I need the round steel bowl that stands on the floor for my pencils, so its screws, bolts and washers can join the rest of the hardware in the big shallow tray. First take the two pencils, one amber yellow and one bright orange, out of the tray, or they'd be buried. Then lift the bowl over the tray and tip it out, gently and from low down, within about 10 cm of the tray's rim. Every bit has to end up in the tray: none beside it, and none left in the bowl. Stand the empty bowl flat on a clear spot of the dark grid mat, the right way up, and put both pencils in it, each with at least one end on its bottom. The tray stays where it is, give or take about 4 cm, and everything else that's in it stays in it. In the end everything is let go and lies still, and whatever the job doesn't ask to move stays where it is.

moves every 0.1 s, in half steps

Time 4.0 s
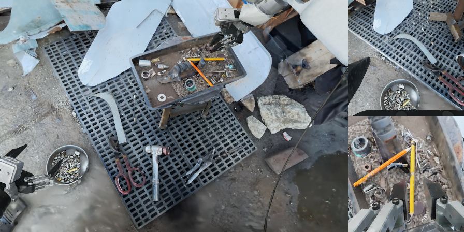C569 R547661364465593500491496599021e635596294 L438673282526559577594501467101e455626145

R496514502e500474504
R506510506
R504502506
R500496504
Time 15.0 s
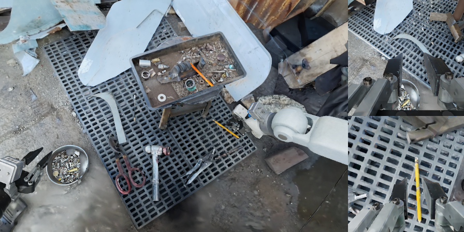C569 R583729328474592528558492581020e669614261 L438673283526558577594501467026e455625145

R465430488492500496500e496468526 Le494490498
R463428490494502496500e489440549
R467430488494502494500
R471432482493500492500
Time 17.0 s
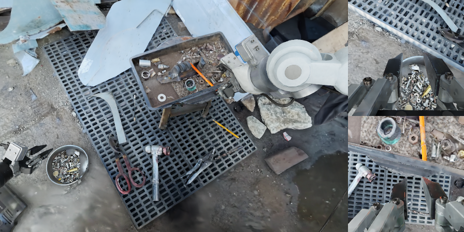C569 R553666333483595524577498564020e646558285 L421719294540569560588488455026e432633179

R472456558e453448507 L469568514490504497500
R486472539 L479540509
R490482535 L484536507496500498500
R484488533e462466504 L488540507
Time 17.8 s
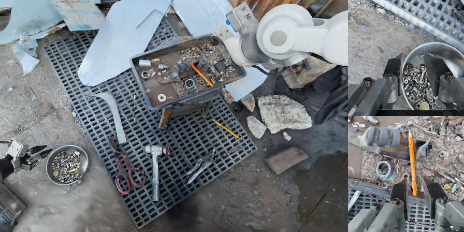C569 R547659346482595526578497563020e633546287 L416734297543571555587484453026e431638195

R496512504e466466496 L500522502
R503506508 L498518502
R504504506 L498514502
R498504502e480480495 L498512500
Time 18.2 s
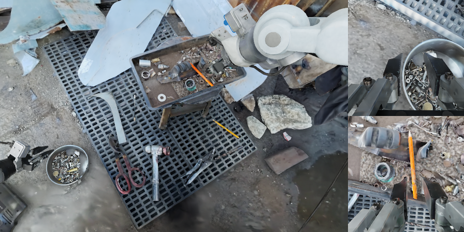C569 R547661347483595526578497563020e629543287 L415737297543571555587484453026e432640198

R498506502e474476494 L500512502
R502504506 L500512502
R502504506 L500512502
L500506500
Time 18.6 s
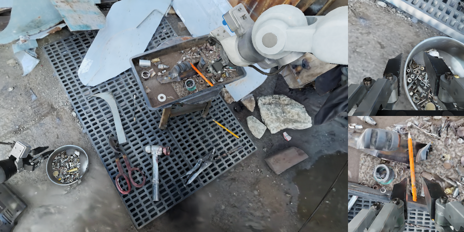C569 R547661348483595526578497563020e625540287 L415740297543571555587484453026e433641200

Re494492498
R498504496e494492498
hold
hold
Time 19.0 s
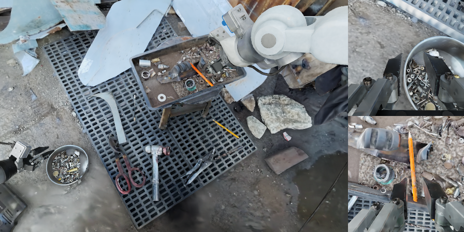C569 R547662348483595526578497563020e624539287 L415740297543571555587484453026e433641200

hold
R500522500500496502500 L500526500
R500540500502494504500 L498546500
R504542496 L498540498
R504536492 L496532500
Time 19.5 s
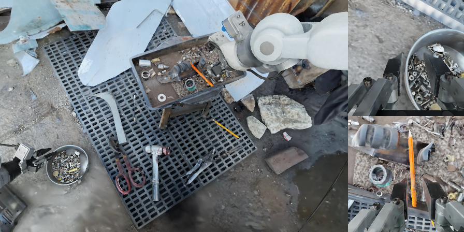C569 R547666348481594527576497565020e625542288 L415747297543571555587484453026e435644206

R500530496 L496530502
R500528496e486506507 L500530500
R500520496e484500505 L498518500
R502516496 L498514500
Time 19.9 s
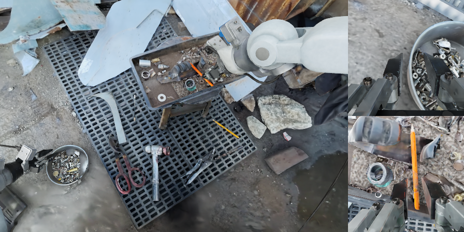C569 R546670348481595526576498565020e623543289 L415751297543571556587484453026e436645210

R502514500 L498514500
R500516500 L500514500
R500518498 L500514500
R500518496 L500512500
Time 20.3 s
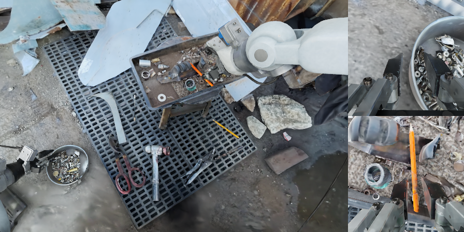C569 R546672348481594527576498565020e623544290 L415754297543571556587484453026e437646214

R500516496 L498512500
R500516496 L498512500
R500514498 L500508500
R502510498
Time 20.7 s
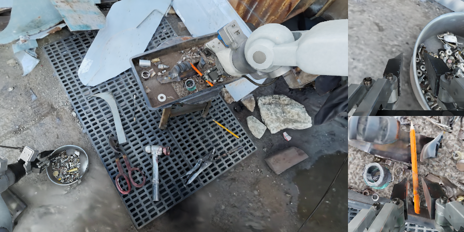C569 R546673348481594527576498565020e622545290 L415756297543571556587484453026e437646217

R502508498
R500508496
R500508496
R500508496
R500506498
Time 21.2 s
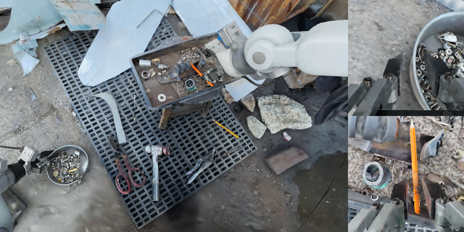C569 R547674348481595526576498565020e622545290 L415756297543571555587484453026e437646217

hold
hold
hold
hold
R500500500500498500480
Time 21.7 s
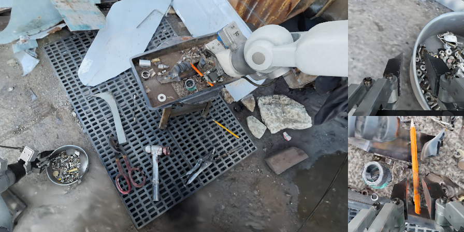C569 R546674348481595526576498565016e622546290 L415756297543571555587484453026e437646217

R500500500500498500480
R502500500500500500489
hold
hold
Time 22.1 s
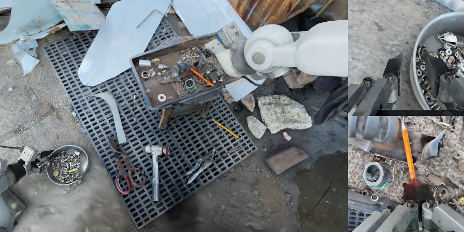C569 R546674348480594526576498565000e622545290 L415756297543571555587484453026e437646217

hold
R502478498
R502456500
R498432504
R494420508
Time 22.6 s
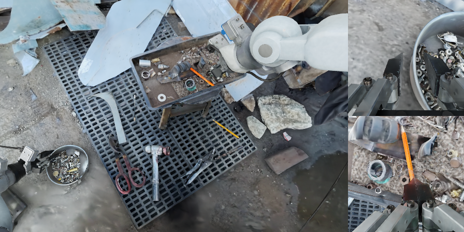C569 R547667347481595525576498565000e624542288 L415756297543571555587484453026e437646217

R494446506
R494476506
R496492500
R496492500
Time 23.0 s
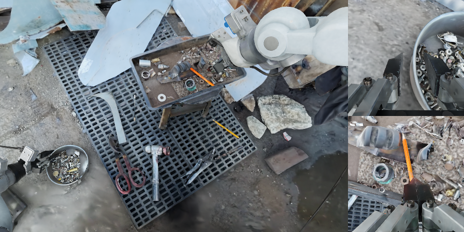C569 R547663348481595526576498565000e625539286 L415756297543571555587484453026e437646217

R496492502
R498492502
R498494502
R498496502
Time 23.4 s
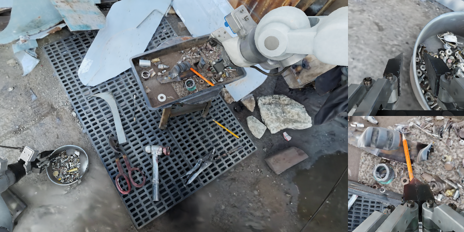C569 R547662348481595526576498565000e625539286 L415756297543571555587484453026e437646217

hold
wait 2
R498514500500492500517
R496530500500484502517
R498546498498484502514
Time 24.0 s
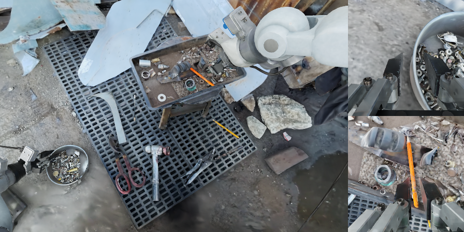C569 R545664348478594525570498571015e625540287 L415756297543571555587484453026e437646217

R500550500496486500500
R498532500498492500500e481508509
R498528500e477504509
R500526502
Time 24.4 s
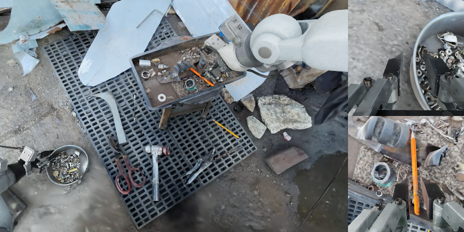C569 R544670349476594524566498575016e622542289 L415756297543571555587484453026e437646217

R498524504
R498526500
R500520498
R500518500
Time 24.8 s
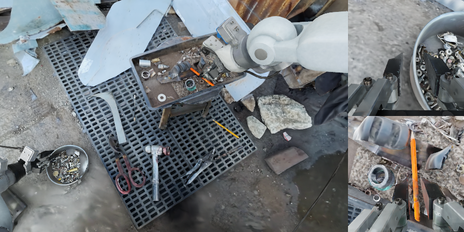C569 R544672349476594524566498575016e621544290 L415756297543571555587484453026e437646217

R500520500
R500522500
R500522500
R500518500
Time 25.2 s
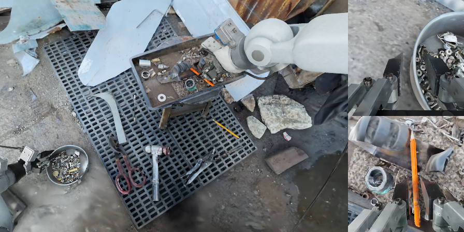C569 R543674350476594524566498575016e620546291 L415756297543571555587484453026e437646217

R500514498
R502510498
R502508496
R502508496
R502508498
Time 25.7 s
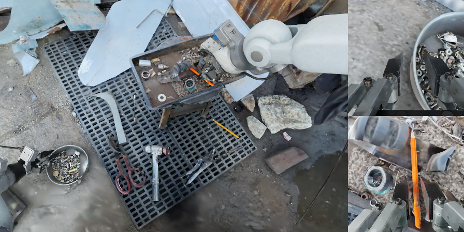C569 R543675350476594523567498575016e620546291 L415756297543571555587484453026e437646217

R502506498
hold
hold
hold
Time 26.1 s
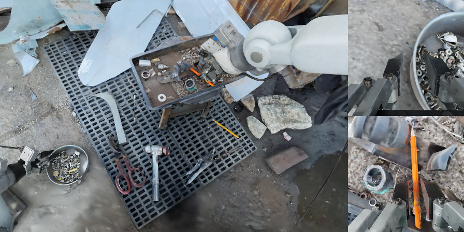C569 R543676350476594523567498575016e620546291 L415756297543571555587484453026e437646217

R500500500500500500483
R500500500500500500483
R500500500500500500491
R500500500500500500495
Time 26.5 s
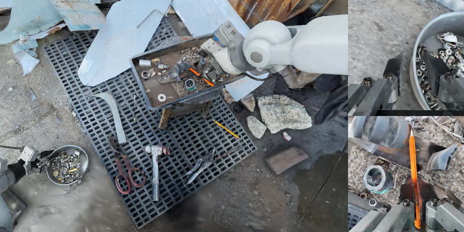C569 R543676350476594523567498575005e620546291 L415756297543571555587484453026e437646217

R500500500500500500495
R500500500500500500495
R500476502500508500495
R500454504500516500495
R498444502500510500495
R496450504
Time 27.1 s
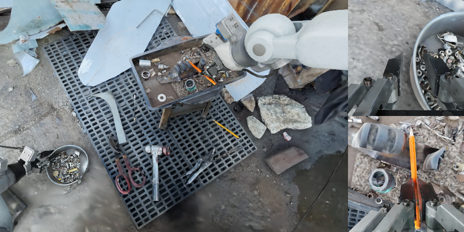C569 R544670350478595524572499570005e621543289 L415756297543571555587484453026e437646217

R500452504
R498448504
R498464502
R496480502
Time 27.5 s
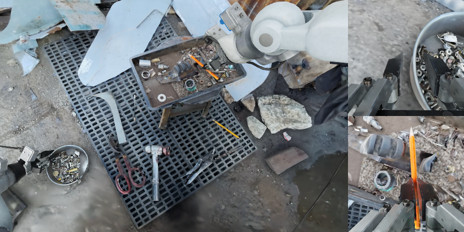C569 R544663350478595524572498569005e621539287 L415756297543571555587484453026e437646217

R498492500
R500492502
R500492502
R500492502
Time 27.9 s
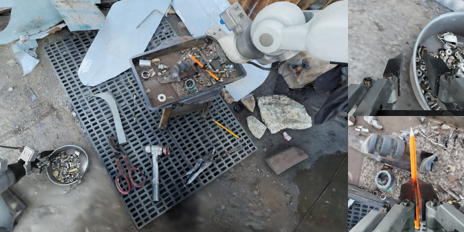C569 R544663350478595524572498570005e622539287 L415756297543571555587484453026e437646217

R500494502
hold
hold
hold
R513486487 L500500500500500500474
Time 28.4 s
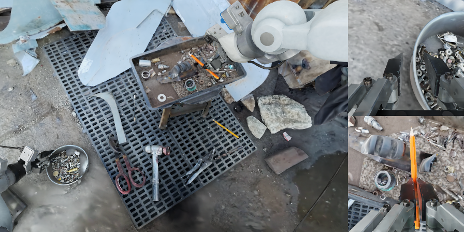C569 R544662350478594525572499570005e623538286 L415756297543571555587484453021e437646217

R524474475 L500500500500500500474
R538484462504496504495 L500500500500500500484
R549500453505494508495 L500500500500502500496
R556514441505492510495e568488462 L500500500500500500495
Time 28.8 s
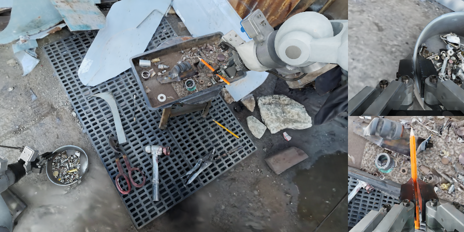C569 R552659343473592527570499572005e634536280 L415756297543571555587484453005e437646218

R550516441507490512495e569494460 L500500500500500500496
R554522443507490512495
R554524445505490512495
R551524447505490512495 L500478500
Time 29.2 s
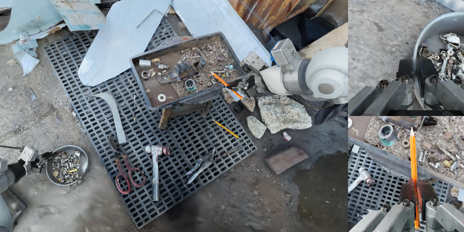C569 R562662333462587531564501577005e649537272 L415755297543571555587484453005e437646216

R545520457505492510495 L500460500
R534516466503496508495 L498454504
R526512476502496506495e544524475 L498458508
R521510481502496504495e537522478 L500464506
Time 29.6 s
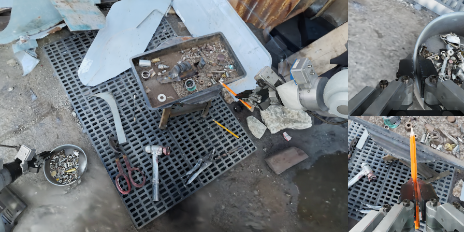C569 R569664328456584532560501580005e659541266 L415749296543572555587483453005e435644208

R517512485502498504495 L498466504
R509510487 L500476506
R509508489 L500480506
R509506491 L498480506
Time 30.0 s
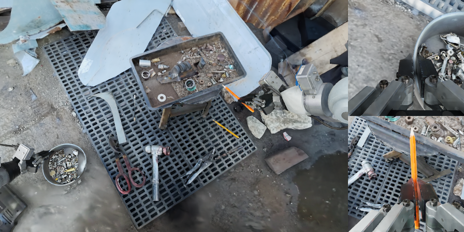C569 R571666325455583532560502580005e663543264 L415745296543572555587483453005e434643204

R508506493 L496478506
R506504494 L498480506
R506504492500500502495 L498482506
R508504493 L498482506
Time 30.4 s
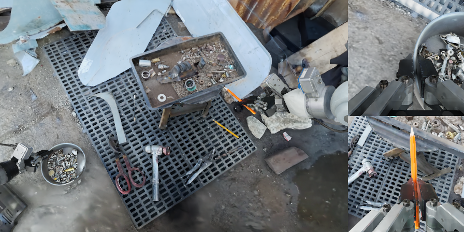C569 R572666324454583532560502580005e664544262 L415743296543572555587483453005e434642202

R508504495 L498482506
L498486506
L498490504
L498492506
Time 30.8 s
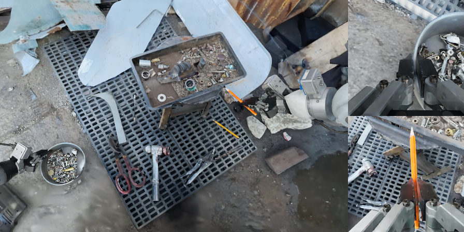C569 R574667324454583532560502580005e665544262 L415742296543572555587484453005e433642201

L498494506
L498494506
L498494506
L498494504
L498494504
L500496502
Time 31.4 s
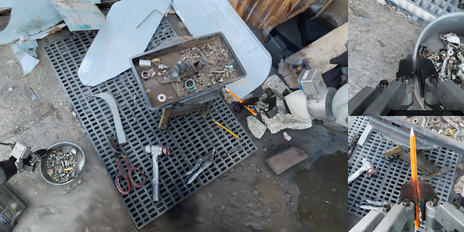C569 R573667324454583532560502580005e665544262 L415741297543571555587484453005e433642201

hold
hold
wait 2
L500474504
L501448508
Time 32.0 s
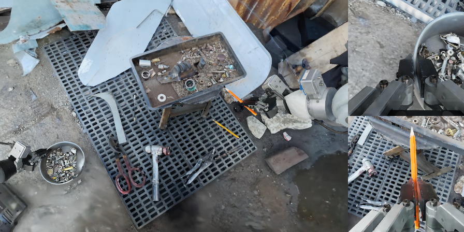C569 R573667324454583532560502580005e665544262 L415738297543571555587483453005e432640200

L506420532500504502495
L513410549500508502495
L520406569502510500496
L521416577502512500495
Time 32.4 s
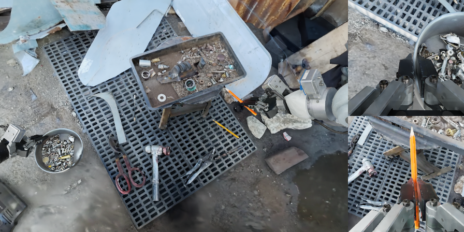C569 R573667324454583532560502580005e665544262 L417721307546572552584483449005e428635200

L525424580502512500495
L525430580502512500495
L535430576502512500495
L541426577502512500495
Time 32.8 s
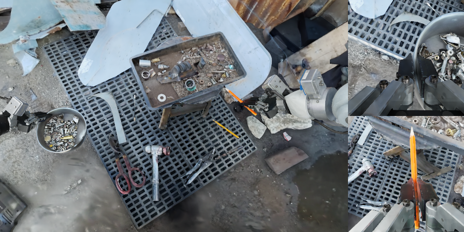C569 R573667324454583532560502580005e665544262 L423707322550572549580483442005e426633210

L550424571502512500495e485472551
L552422571502512500495e485470549
L556426562500514502495
L562426562500514500495
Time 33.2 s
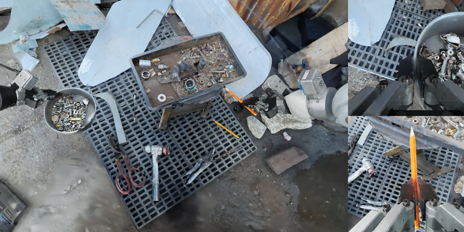C569 R573667324454583532560502580005e665544262 L434692334554572544575483436005e424628220

L562424562502514500495
L564424560502512500495
L569424556502512500495e495468554
L571422557502512500495e495464556
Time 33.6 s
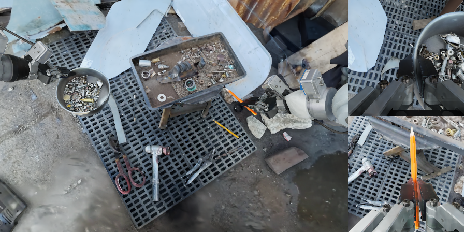C569 R573667324454583532560502580005e665544262 L445679344558571540569483430005e424625230

L565428552500512502495
L569426552502514500496
L569428550502512500495
L563432548500510500495e508460559
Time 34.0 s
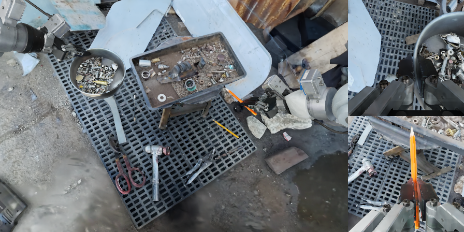C569 R573667324454583532560502580005e665544262 L460663355561571534562483423005e426620243

L563436548504510500495e505456552
L555442546506510504495
L557444544510508505495
L561442544516508503495
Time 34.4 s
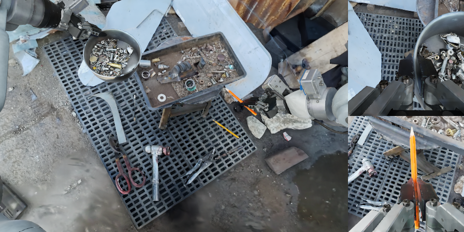C569 R573667324454583532560502580005e665544262 L472651364562571534557489419005e428614252

L558448542518508503495e504476524
L556452540518508505495e503474522
L550458535518508507495
L556460534520508505495
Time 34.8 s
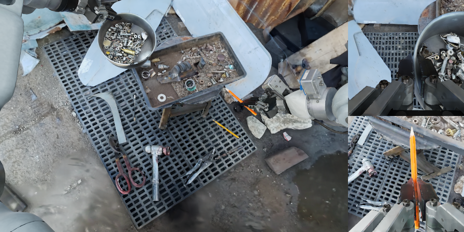C569 R573667324454583532560502580005e665544262 L483643371562568540553501415005e430612257

L562466536524506503495
L562466536526504504495
L566478532528504504495e508510504
L568486532530504506495e508516501
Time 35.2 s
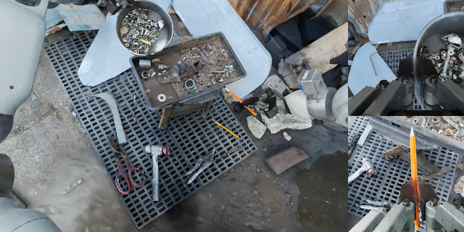C569 R573667324454583532560502580005e665544262 L495637379561561551551520416005e432614258

L557504522526504506495
L549510515524502503495
L528500504524500503495
L517486489526502504495
